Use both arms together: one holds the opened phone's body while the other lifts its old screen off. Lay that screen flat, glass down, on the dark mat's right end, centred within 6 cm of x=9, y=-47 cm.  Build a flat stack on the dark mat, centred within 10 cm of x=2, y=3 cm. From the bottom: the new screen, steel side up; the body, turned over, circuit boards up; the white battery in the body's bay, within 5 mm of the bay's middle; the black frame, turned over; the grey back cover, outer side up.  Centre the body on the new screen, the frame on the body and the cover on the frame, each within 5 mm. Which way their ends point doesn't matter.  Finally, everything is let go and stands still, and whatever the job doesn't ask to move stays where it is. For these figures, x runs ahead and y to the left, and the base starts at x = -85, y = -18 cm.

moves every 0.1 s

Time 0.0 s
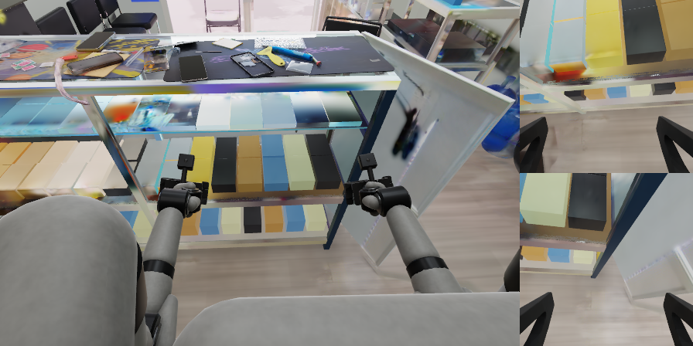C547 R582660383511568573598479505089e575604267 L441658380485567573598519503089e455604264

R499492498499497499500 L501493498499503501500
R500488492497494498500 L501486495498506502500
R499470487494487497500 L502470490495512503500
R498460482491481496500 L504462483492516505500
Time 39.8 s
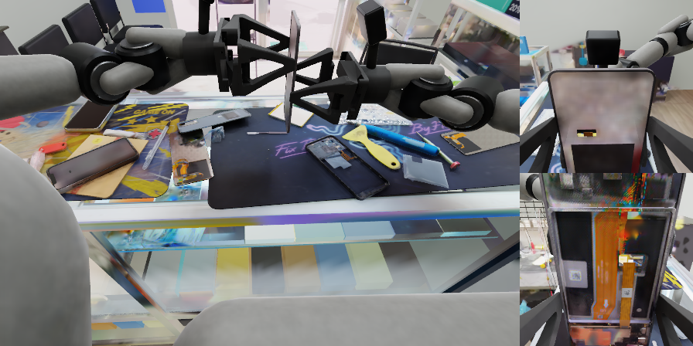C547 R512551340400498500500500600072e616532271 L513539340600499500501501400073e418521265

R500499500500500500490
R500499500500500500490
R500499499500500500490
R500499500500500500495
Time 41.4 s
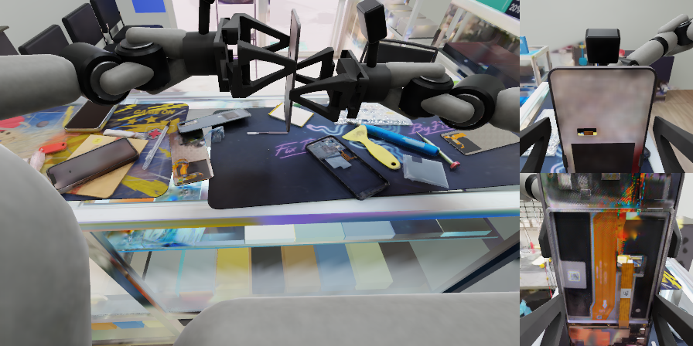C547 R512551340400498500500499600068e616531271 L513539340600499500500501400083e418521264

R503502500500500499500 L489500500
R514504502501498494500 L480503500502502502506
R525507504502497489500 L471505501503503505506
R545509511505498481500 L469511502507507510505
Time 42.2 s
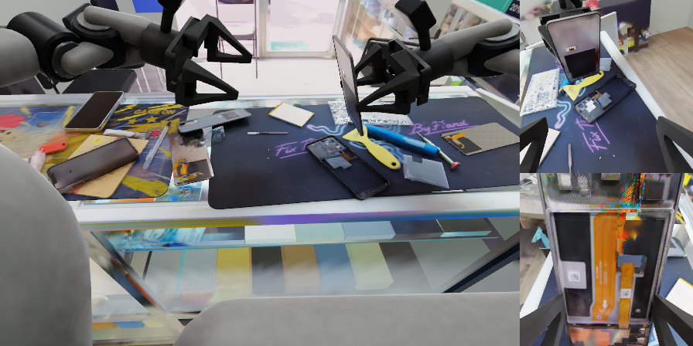C547 R542559344410543490486494599068e617521264 L496548340593531483476518404088e418520265

R562512512505496475500 L484514501515516519500
R562512511505496475500 L483515501515516519500
R562513512505496475500 L482515501515516519500
R560512511506495475500 L482515502515515519500
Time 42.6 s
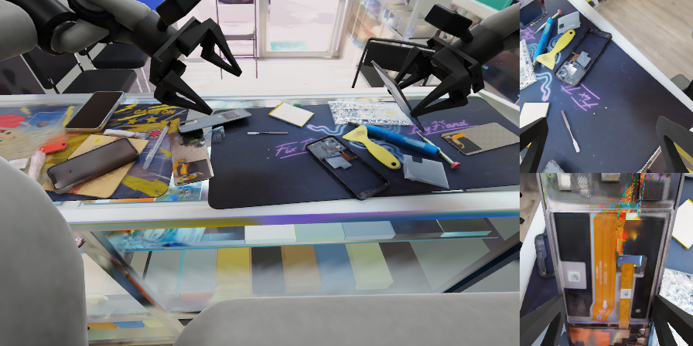C547 R568566348433573489478494597068e617519264 L488555341576560474451526417088e420520269

R561511511506495475500 L482515502515515519500
R558511511505494475500e501505506 L482514502515516519500
R559511511505494475500e500506507 L482514502515516519500
R555513510505495477500 L482514503515515519500
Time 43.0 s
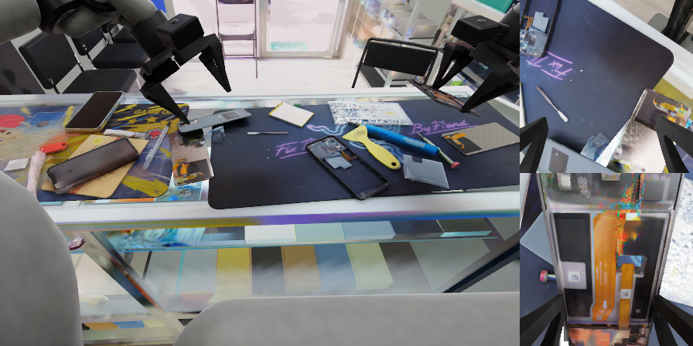C547 R592568353464593493468495595068e617519265 L480562341551583475428525435088e421520272

R553517507503496478500 L481515503515515520500
R537510506502497485500 L481514503515515520500
R524505505502498491500 L482513502514516520500
R511504503501498496500 L483513502514516519500
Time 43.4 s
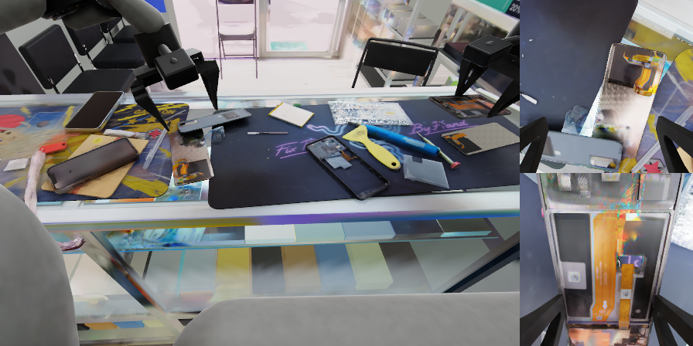C547 R606572355482598494464499593068e616520267 L472569343521597486411513456088e422518272

R504503501 L483514502514515519500e505487496
Re495493502 L487517501511512514500e505487495
Re495491501 L491517502509509510500
R500497503 L497516503505504505500
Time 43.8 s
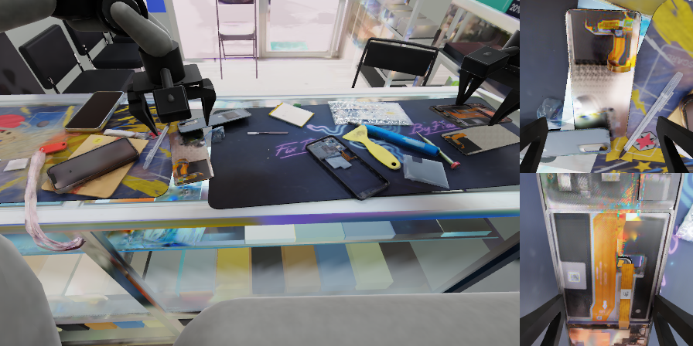C547 R607574354484598492464502593068e615519267 L467575344501600500405501470088e423516271

R499492506503500500500 L501518498
L499515499
R501503500 L500510498
R500501500 L501503500e503495500
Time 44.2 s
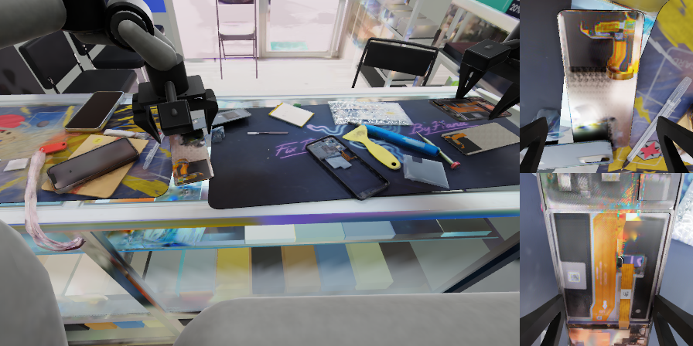C547 R606573355483598494464500593068e615518267 L467580343500600500404500472088e423517271

Re496494501 L501502500e503495500
Re497495500 L499498502
R500498501 L502496503
R500498501 L502497502
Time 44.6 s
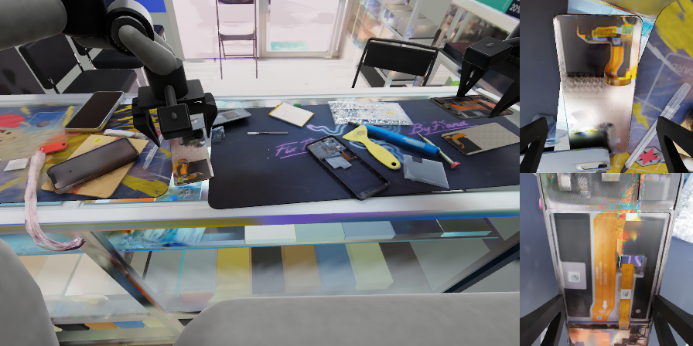C547 R607572356483598495465499594068e615517268 L466581343500600499404500471088e423516271

R500503498
R500502498
R500502499
hold
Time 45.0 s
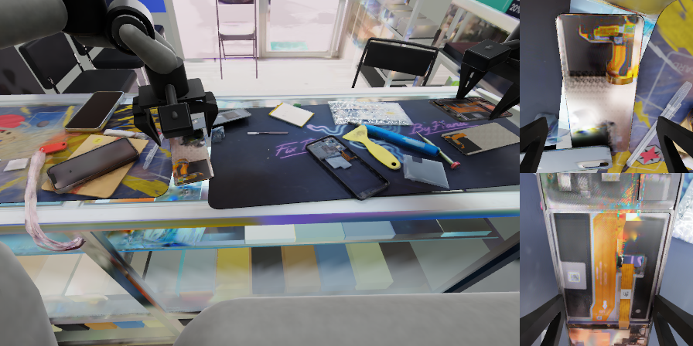C547 R607573355484598494464500593068e615517268 L467580343500600499404500471088e423516271

hold
hold
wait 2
L500504501500501500496
L500507501
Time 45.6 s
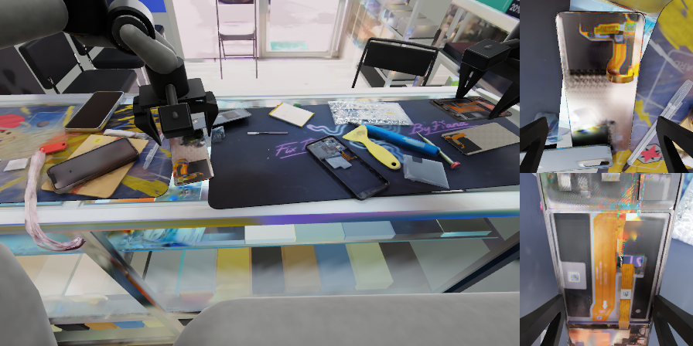C547 R607573355484598494464500593068e614517268 L467580344500600500404500472086e423516271

L501513500
L500516500
L501515499
L501510499
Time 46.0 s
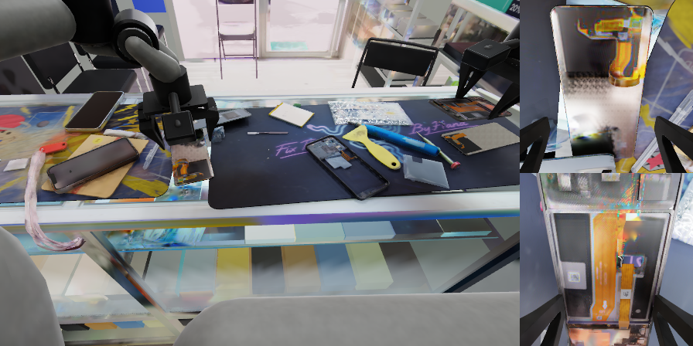C547 R607573355484598494464500593068e614517268 L467584344500600501404500472085e423517272

L500509499
L501509499
L500511498
L501511498
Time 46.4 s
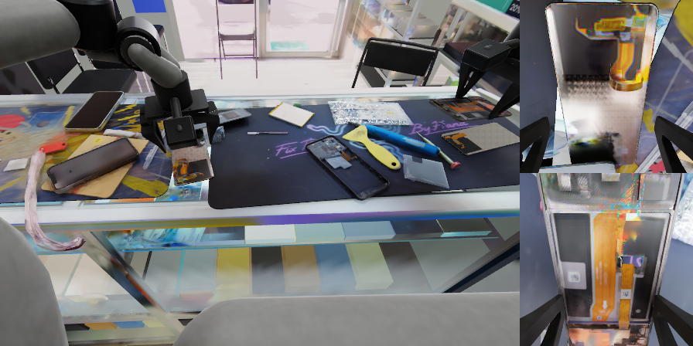C547 R607573355484598494464500593068e614517268 L467586345500600501404500472085e423518273

L501510498
L501509498
L501506498
L501505498
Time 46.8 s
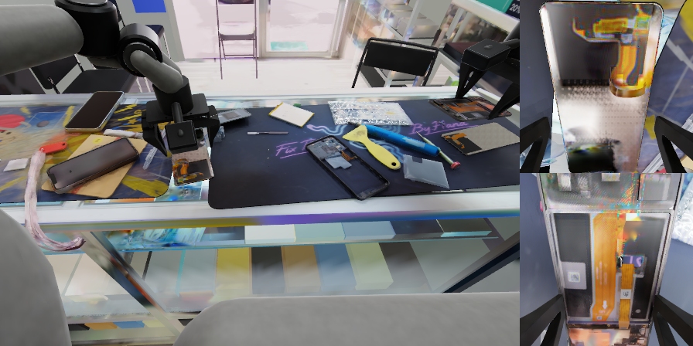C547 R607573355484598494464500593068e614517268 L467588345500600501404500472085e423519273

L501503498
L500503498
L500503498
L500503498
L501503498
hold
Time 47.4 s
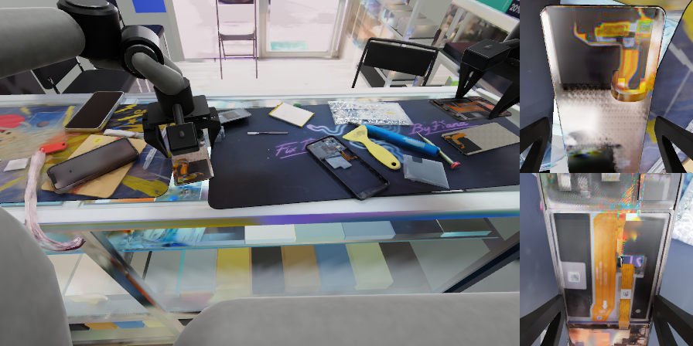C547 R607573355484598494464500593068e614517268 L467589344500600500404500472085e423519273

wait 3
L499501500
L499501500
L498502500500500500495
L498502500500500500495
L499502500500501500492
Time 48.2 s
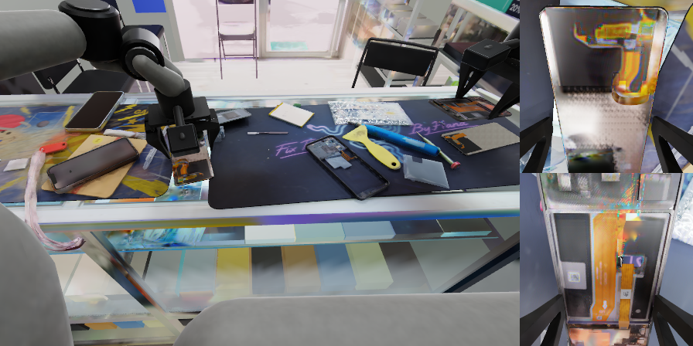C547 R607573355484598494464500593068e614517268 L467590344500600500404500472079e423520273

L499501500500501500492
L499500500500500500492
L499499500500500500492
L499500500500500500492
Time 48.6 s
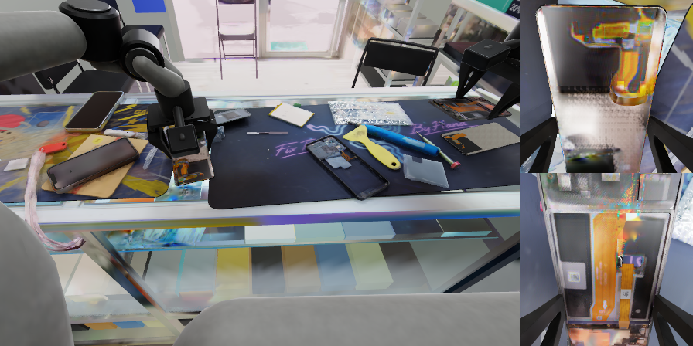C547 R607573355484598494464500593068e614517268 L467590344500600500404500472073e423520273

L500500500500500500495
L500499500500500500495
L500500500500500500506
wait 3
L500498499
L501497497
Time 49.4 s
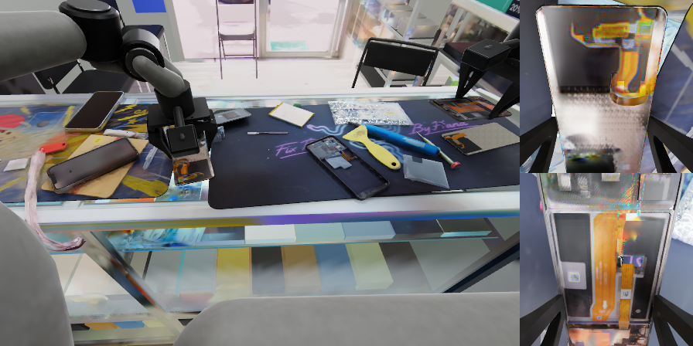C547 R607573355484598494464500593068e614517268 L467590344500600500404500472072e423520273

L503496491
L504495485
L505492480500498500500
L505490478501496500500
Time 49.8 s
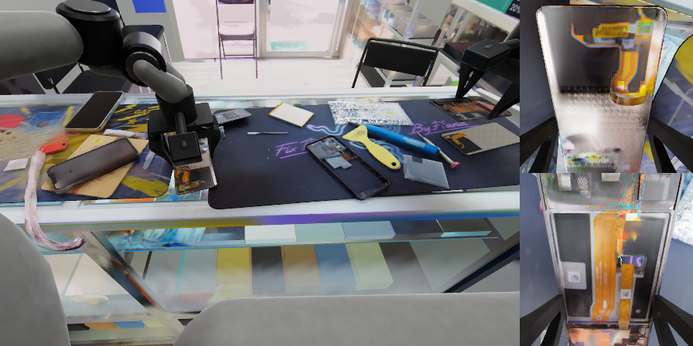C547 R607573355484598494464500593068e614517268 L470589337500600499404500473073e422517269

L506485477501491500500
L504482479501485500500
L506480484501478501500
L510481486501474501500
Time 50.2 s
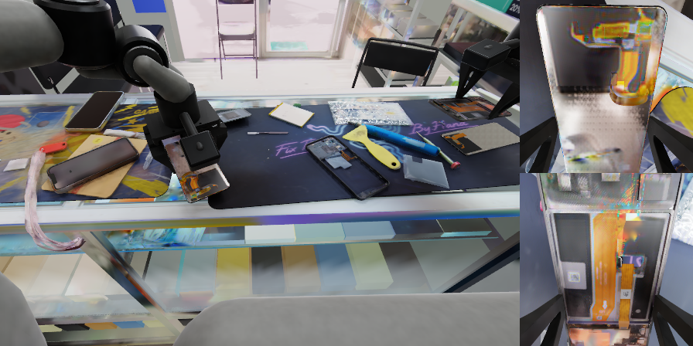C547 R607573355484598494464500593068e614517268 L474583329501600500413501450073e421511260

L518486490500474501500
L524490494500474501500
L529494496500474501500
L535496495499476501500
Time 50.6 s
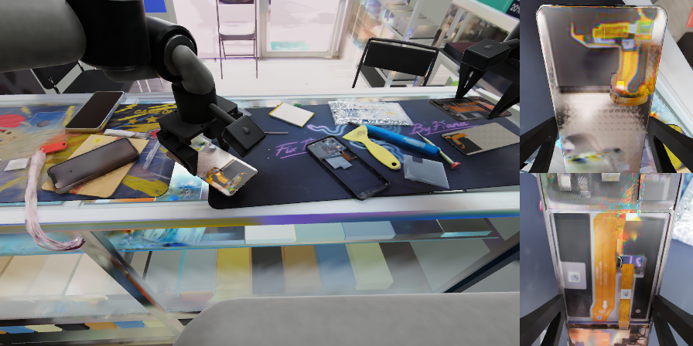C547 R607573355484598494464500593068e614517268 L482580328500600500440500420073e423508261

L537496496499476500500
L536497497500475500500
L537497496500476500500
L537497496500476500500
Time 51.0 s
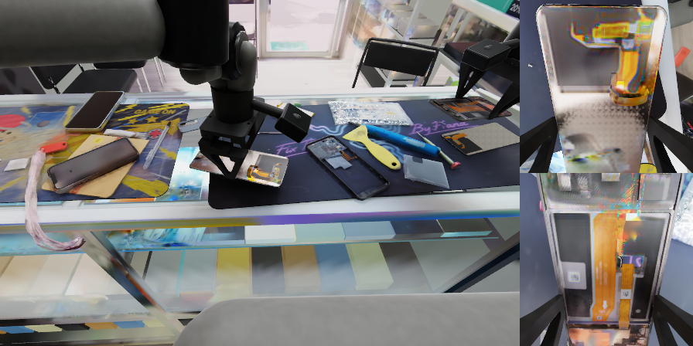C547 R607573355484598494464500593068e614517268 L495580326500600498474498403073e430509272

L536499496500478500500
L534499498501480500500
L525507499500485500500e523510529
L517513498499490500500e517512521
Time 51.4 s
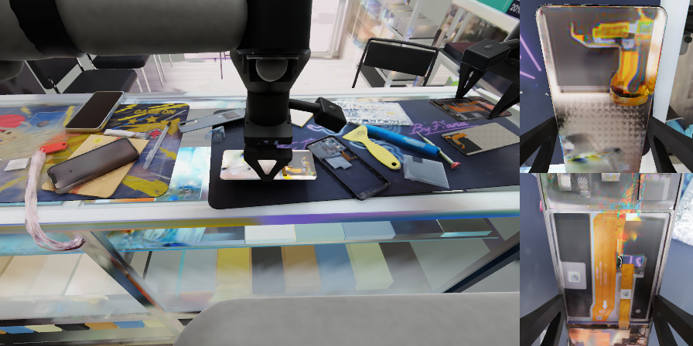C547 R607573355484598494464500593068e614517268 L506580326500600500500500400073e438512285

L508511500500495500500
L503511499
L501504500
L500501500e502497499
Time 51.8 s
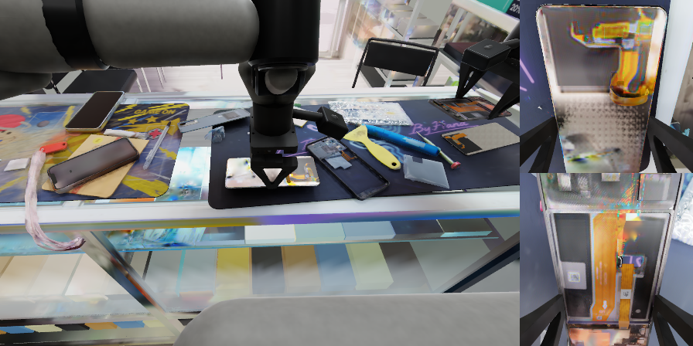C547 R607573355484598494464500593068e614517268 L507584325500600499503499400073e440515288

hold
L501498502
L502499501
L501499501
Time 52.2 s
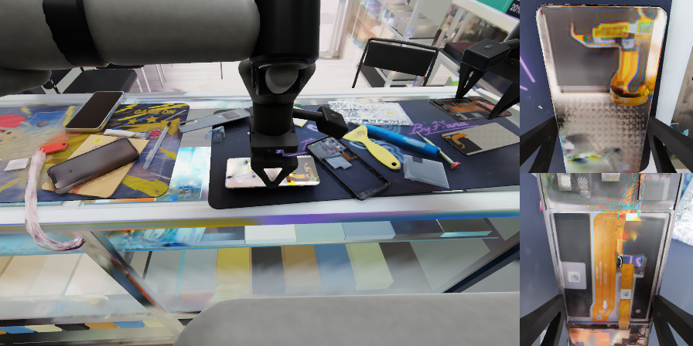C547 R607573355484598494464500593068e614517268 L507584325500600499503499400073e440514288

hold
hold
hold
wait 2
L500502500
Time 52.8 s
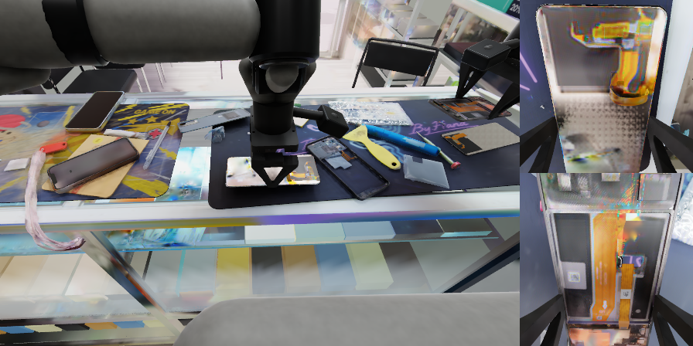C547 R607573355484598494464500593068e614517268 L507584326500600500503500400073e440514288

L500504500
L500507499
L501509498
L501510498e503498500
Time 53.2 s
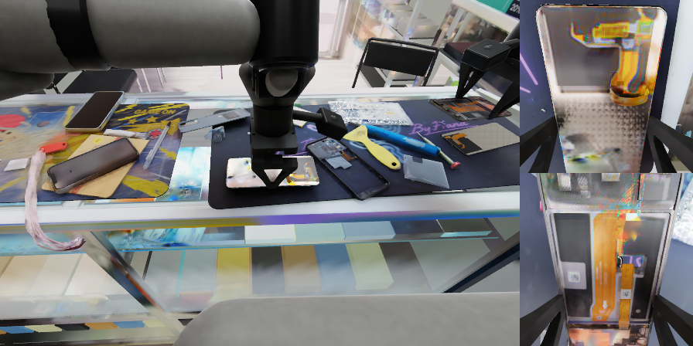C547 R607573355484598494464500593068e614517268 L507586326500600500503500400073e440515288

L501507498e504494498
L500503500
L502502501
L501503501500501500514
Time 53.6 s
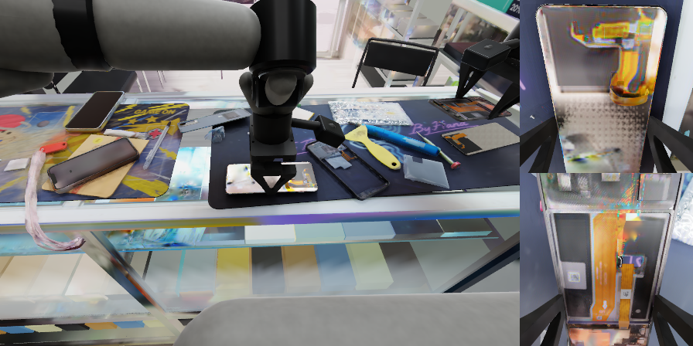C547 R607573355484598494464500593068e614517268 L507588325500600499503499400074e441514288

L501502500500501500511
L501501500500500500507
hold
hold
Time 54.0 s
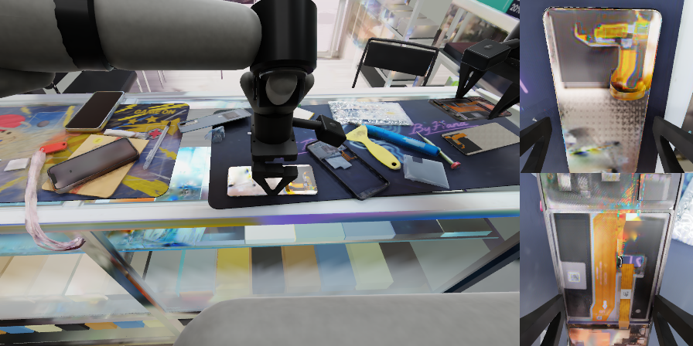C547 R607573355484598494464500593068e614517268 L507588326500600499503499400082e441513288

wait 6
L500495499
L500491500
L500479499499500500505
L501468499499500500505
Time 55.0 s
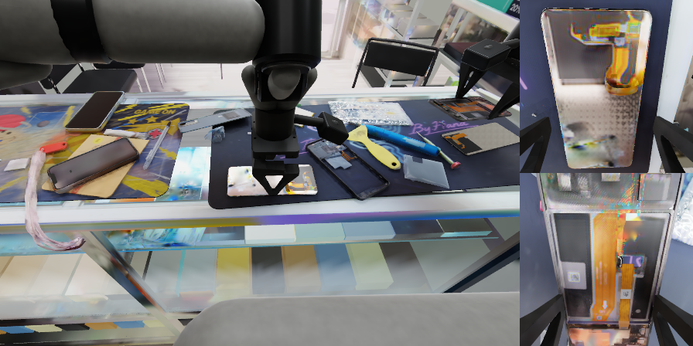C547 R607573355484598494464500593068e614517268 L508584325499600498502498400084e442511287

L502468502501500499506
L501476501e504476486
L499489499e503484489
L498493501
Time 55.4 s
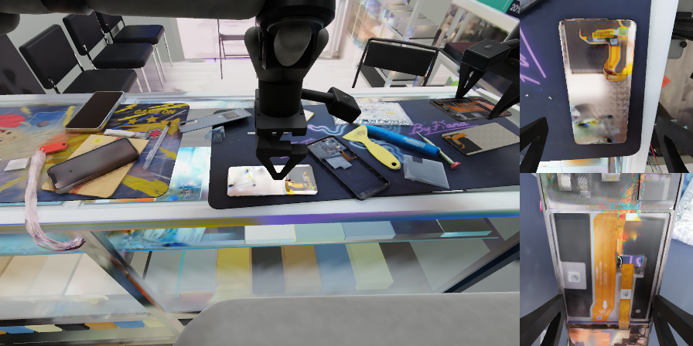C547 R607573355484598494464500593068e614517268 L509576325500600499502499400088e444504283

L499498501
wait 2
L498500501
L498500501
hold
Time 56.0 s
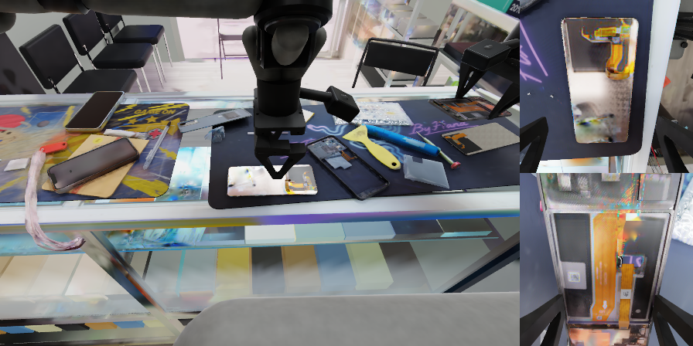C547 R607573355484598494464500593068e614517268 L508576325501600499502499400088e444503283

hold
hold
L504500501500504500500
L508499501500507500500
L518497501500515501500
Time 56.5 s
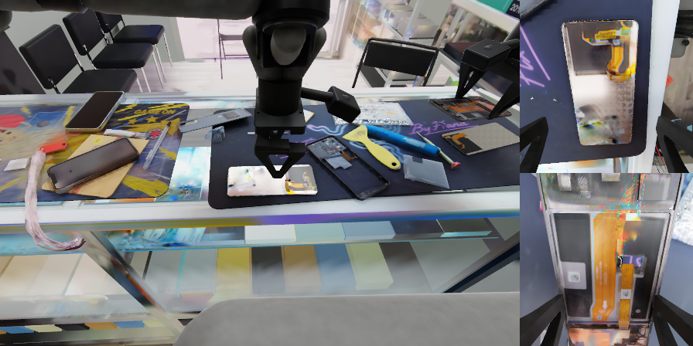C547 R607573355484598494464500593068e614517268 L510576326501600499496499400088e444503283

L526496502500522501500
L534497501500527500500
L535497502500527500500
L535497502500528501500
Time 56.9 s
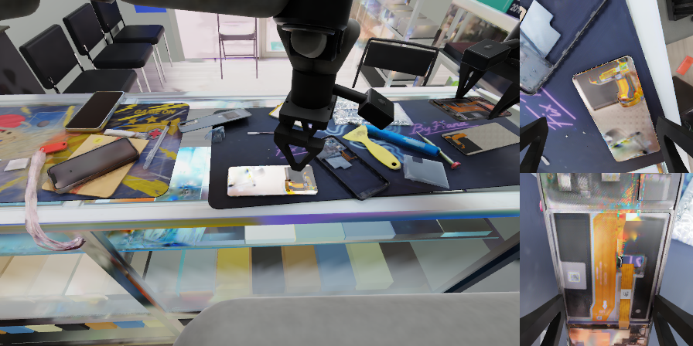C547 R607573355484598494464500593068e614517268 L522574328502600500461500408088e450501285

L535497501500528501500
L535497501499528501500
L535498502499528501500
L536498502500527500500
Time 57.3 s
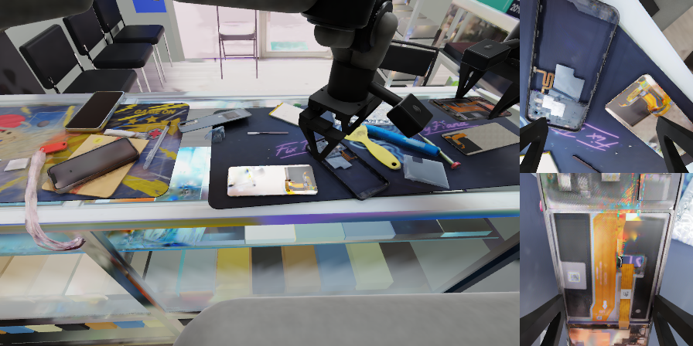C547 R607573355484598494464500593068e614517268 L535573330500600500429500430088e456502289

L535500499499527500500
L527506499499521500500
L520512499499515500500
L511516498499508501500
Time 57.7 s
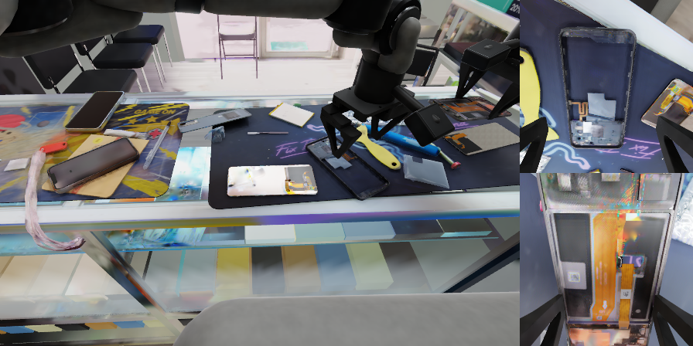C547 R607573355484598494464500593068e614517268 L544575331501600500413501451088e461506294

L506517498499503501500
L503513497
L502508498
L503502499
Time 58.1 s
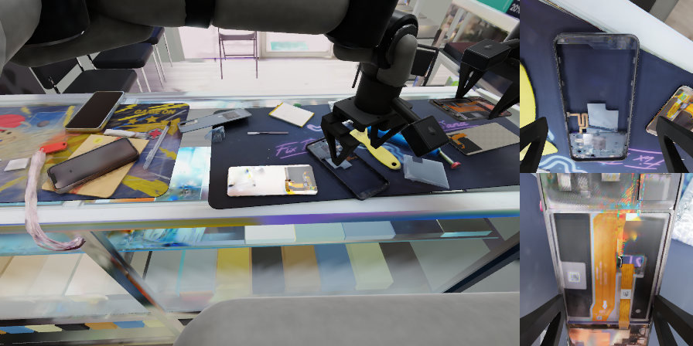C547 R607573355484598494464500593068e614517268 L544579330500600499412499452088e462508295

L503502499
L503502499
L503502499
L503501499
L503501499
L502501499
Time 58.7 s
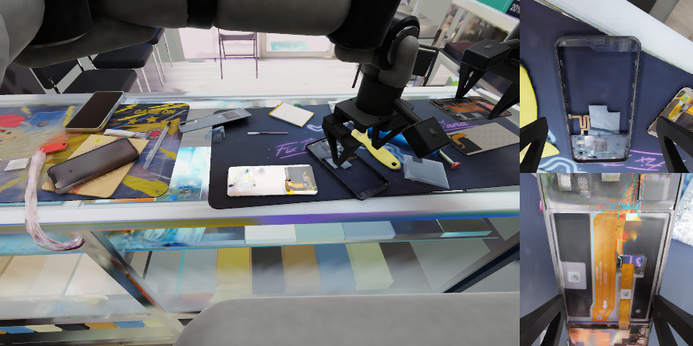C547 R607573355484598494464500593068e614517268 L545579330500600499412499453088e463509296

hold
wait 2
L500504501
L500507501
L500513502
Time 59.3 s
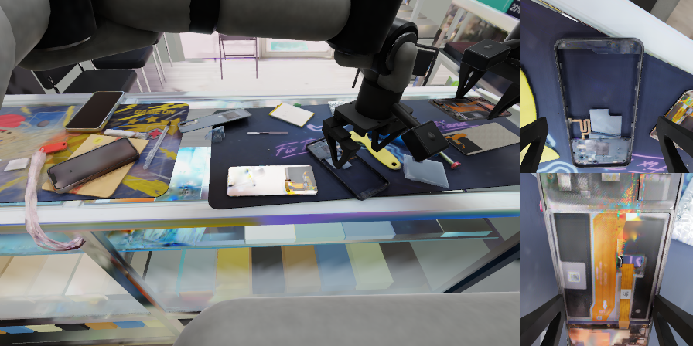C547 R607573355484598494464500593068e614517268 L545581330500600499412500453088e463510296

L500514503
L500513502
L500507501
L501505501
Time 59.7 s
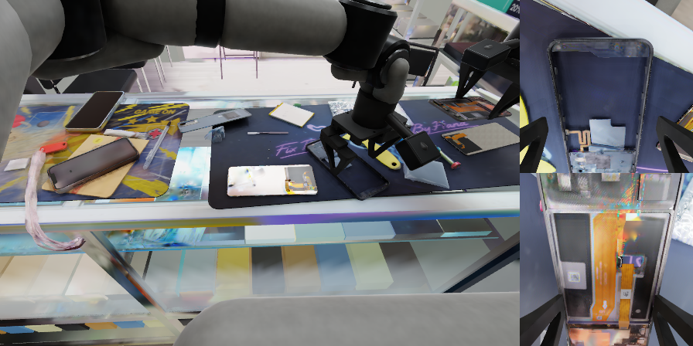C547 R607573355484598494464500593068e614517268 L545586331500600499412500453088e463512297

L500506501
L500508501
L500508501
L500505501
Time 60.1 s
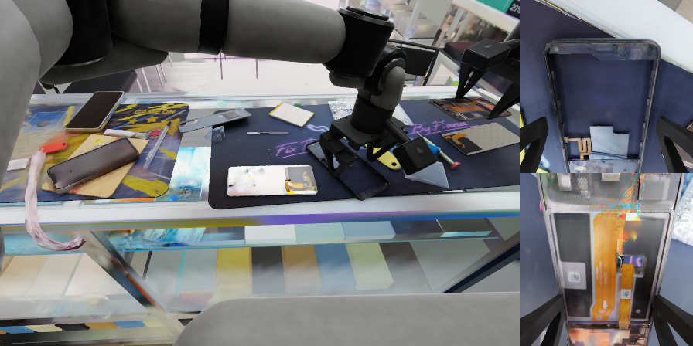C547 R607573355484598494464500593068e614517268 L546588331500600499412499453088e464513298

L499504500
L500504501
L500503501
hold
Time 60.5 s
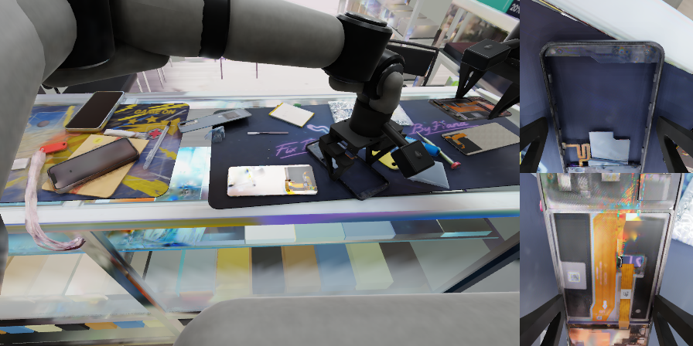C547 R607573355484598494464500593068e614517268 L546590331500600499412499453088e464513298

hold
hold
L499500500501499500495
L500499500501499500495
L499499500500500500490
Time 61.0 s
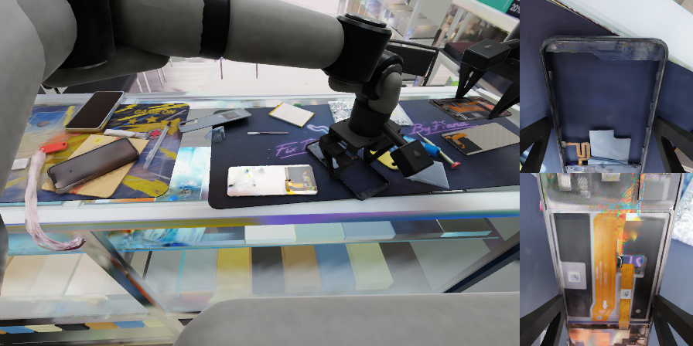C547 R607573355484598494464500593068e614517268 L545590332500600499413500451082e464513298

L500499499500500500490
L500499499500500500490
L500499499500500500490
L500500499500500500495
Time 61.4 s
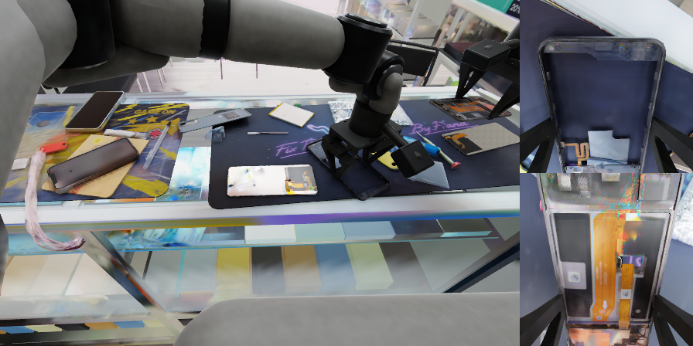C547 R607573355484598494464500593068e614517268 L545590331500600499412500452075e464513298

L500500499500500500495
L500500499500500500495
L500500500500500500505
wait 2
L500496501
L500491501
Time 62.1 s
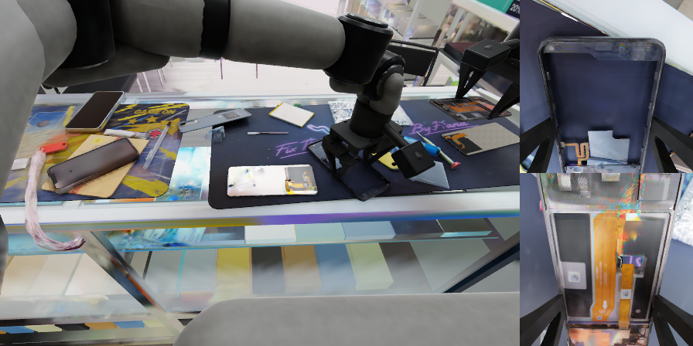C547 R607573355484598494464500593068e614517268 L546590331500600499412500452075e464513298

L497482501
L495474500499499500500
L478473503499495498500
Re496494501 L463478505498493497500
